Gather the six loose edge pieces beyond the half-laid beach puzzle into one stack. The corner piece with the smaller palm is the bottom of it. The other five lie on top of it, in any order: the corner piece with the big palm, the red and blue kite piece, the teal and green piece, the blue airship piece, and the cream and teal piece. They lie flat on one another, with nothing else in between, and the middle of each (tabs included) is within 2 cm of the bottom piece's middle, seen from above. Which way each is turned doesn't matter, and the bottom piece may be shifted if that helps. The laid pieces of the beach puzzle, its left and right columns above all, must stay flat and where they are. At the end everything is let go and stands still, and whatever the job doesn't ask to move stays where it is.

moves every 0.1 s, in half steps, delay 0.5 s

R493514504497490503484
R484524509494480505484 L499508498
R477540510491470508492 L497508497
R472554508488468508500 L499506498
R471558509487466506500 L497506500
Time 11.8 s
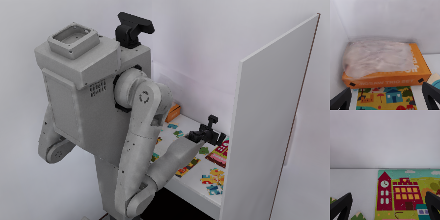C534 R568784622560537571576502435089e460775504 L472785701560535572575504434089e373774576

R471558509487466506500 L499506498
R469556513487466506500
R476552512487468506500
R489528509491480502500
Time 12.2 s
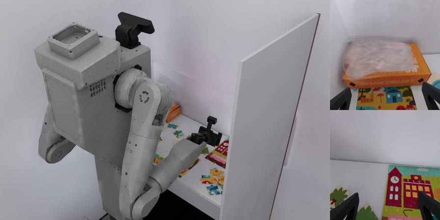C534 R564789624547541578585504447072e466775500 L472785701560535572575504434089e373774576

R492522509493482501500
R483524511493480501500
R482526513493480501500
R497518505494488500500
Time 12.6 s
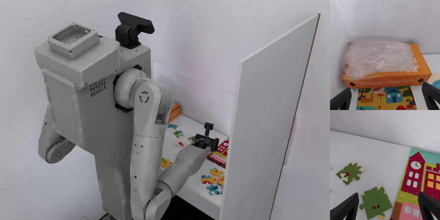C534 R557801625525550583595505468073e478774492 L472785701560535572575504434089e373774576

R497514505494486500500
R495512507494484500500
R495510507493482498500
R500510506493486498500
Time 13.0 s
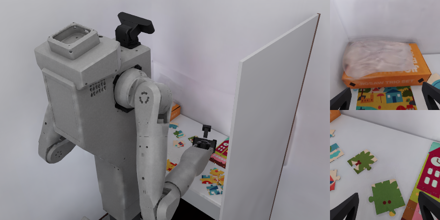C534 R552807627512554583598507482073e487773490 L472785701560535572575504434089e373774576

R501506504494490500500
R501508504494486500500
R500512506492480499500
R504508505493486498500
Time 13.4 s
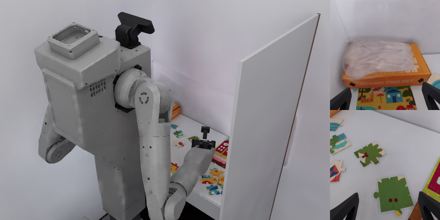C534 R550810628503557582599507491073e493772489 L472785701560535572575504434089e373774576

R515498503497496497500
R510496502
hold
hold
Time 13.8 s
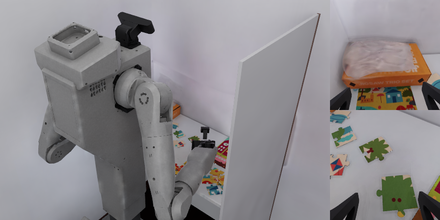C534 R548813629494560580600508501073e500772489 L472785701560535572575504434089e373774576

hold
hold
hold
hold
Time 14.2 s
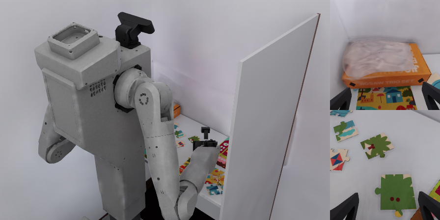C534 R550813629492562578600507505073e505771489 L472785701560535572575504434089e373774576

hold
hold
R501504504
R502508509
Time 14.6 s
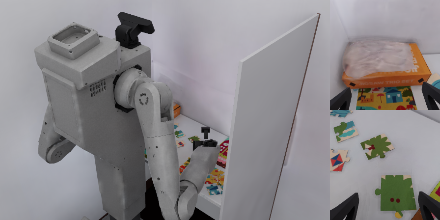C534 R550813629491562578600507505073e505771489 L472785701560535572575504434089e373774576

R502506509
R503506510
R502506512
R503506510
R505506509
R506508510502498499500
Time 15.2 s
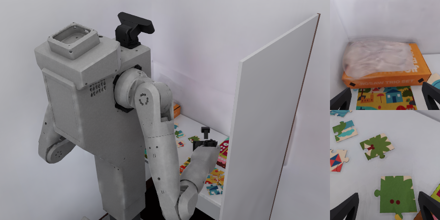C534 R550814630491562578600507505073e505771490 L472785701560535572575504434089e373774576

R503508510
R503506510
R503506510
R502506509
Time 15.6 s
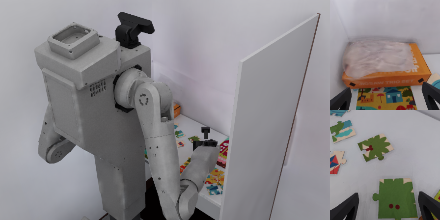C534 R550816632491562578600508505073e506772492 L472785701560535572575504434089e373774576

R503506510
R502506512
R503504510
R502504512
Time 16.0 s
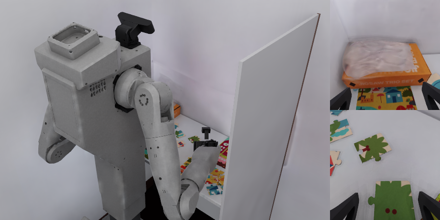C534 R551817633491562578600507506073e507773494 L472785701560535572575504434089e373774576

R505506512
R503506510
R503506510500498500500
R502506512
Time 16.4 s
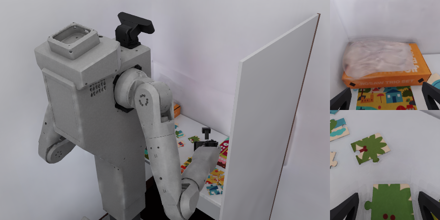C534 R552819635491562578600507506073e507774495 L472785701560535572575504434089e373774576

R502506509
R502504506
R500506503
R498506501
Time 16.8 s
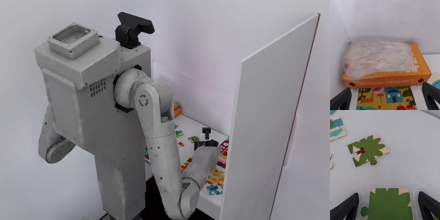C534 R552820636491562578600507506073e508774497 L472785701560535572575504434089e373774576

R498508501
R500500500
hold
hold
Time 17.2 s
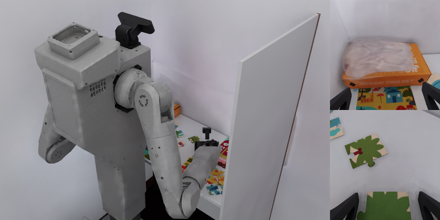C534 R553821638490562578600507506073e508775499 L472785701560535572575504434089e373774576

hold
R500502500500500500466
R500504500500500500466
R500504500500500500479
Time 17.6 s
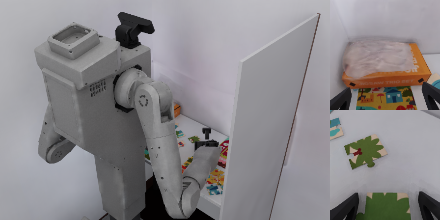C534 R553822638490562578600507507073e508775499 L472785701560535572575504434089e373774576

R500506500500500500489
R500504500500500500489
R500504500500500500489
R500494500
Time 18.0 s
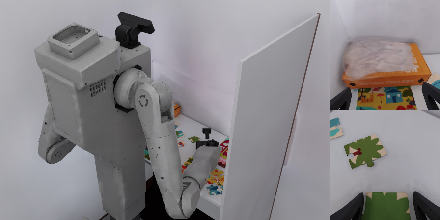C534 R553822638490562578600507507055e508775499 L472785701560535572575504434089e373774576

R500482500
R490474525500494500490
R476470549500488500490
R474472572503488500490
R481478574504490499490
R481488567502492499490
R487496540
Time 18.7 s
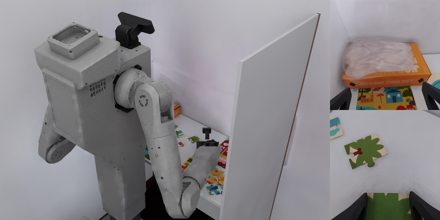C534 R552821639489563577599508507051e509775501 L472785701560535572575504434089e373774576

R492496533502496499490
R492502531502494499490
R492506531500494500490
R495500528502494499490
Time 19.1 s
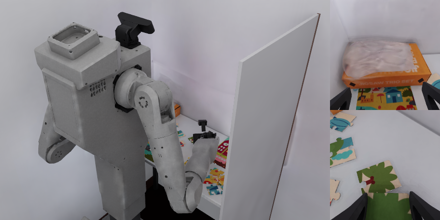C534 R547817650484562577599507515051e513777508 L472785701560535572575504434089e373774576

R498494520
R496500514503496500490
R496506511
R496510511500496500490
